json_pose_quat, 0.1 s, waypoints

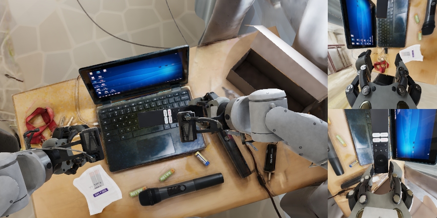R 407 -173 176, 36 46 -81, 93 -13 34, 43. L 395 116 240, 31 -53 -79, -93 2 -37, 62. Camera 212 -29 1104, 24 -7 -97, -27 -96 0
{"right": {"position": [0.407, -0.173, 0.176], "rotation": [0.045, -0.688, -0.658, -0.303], "gripper": 0.043}, "left": {"position": [0.395, 0.116, 0.240], "rotation": [0.062, 0.626, -0.710, 0.317], "gripper": 0.062}}

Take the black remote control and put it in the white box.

{"right": {"position": [0.403, -0.224, 0.176], "rotation": [0.017, -0.745, -0.605, -0.280], "gripper": 0.000}, "left": {"position": [0.409, 0.164, 0.260], "rotation": [0.062, 0.629, -0.705, 0.321]}}
